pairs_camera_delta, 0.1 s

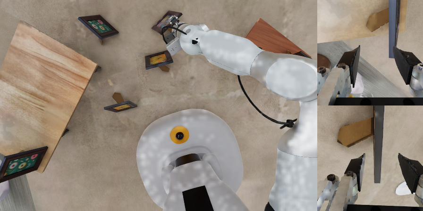R 67 -392 901, -19 -56 81, -61 -58 -54, 45. L -691 270 706, 2 -8 100, 81 59 3, 44. Camera 1162, -1 21 -98

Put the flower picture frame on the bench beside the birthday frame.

R: position x=-4 y=-11 z=+22 rotation rx=-0.4 ry=+0.2 rz=+0.3 grip=+1 | L: position x=+0 y=+0 z=+0 rotation rx=+0.0 ry=+0.1 rz=-0.1 grip=+1
